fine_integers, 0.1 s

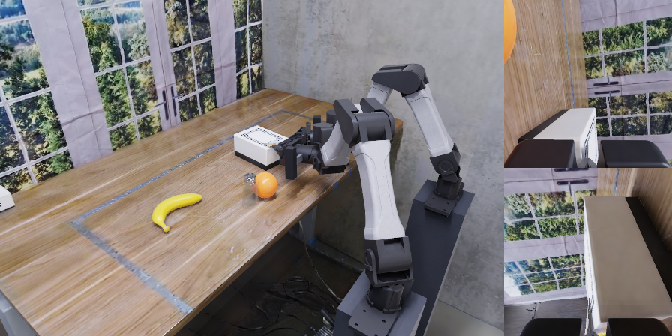R 485 -96 86, 89 44 -10, -9 -3 -100, 0. L 487 -63 90, 98 16 -14, 15 -10 98, 0. Camera -117 853 641, 53 -69 -50, -79 -61 0
48523,-9593,8586,-14654,9259,-8154,0,48711,-6287,9044,13237,13767,13312,14

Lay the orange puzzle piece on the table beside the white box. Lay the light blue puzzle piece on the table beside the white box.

48283,-9932,11958,-14493,9024,-8336,0,48658,-6202,9665,13203,13810,13330,0
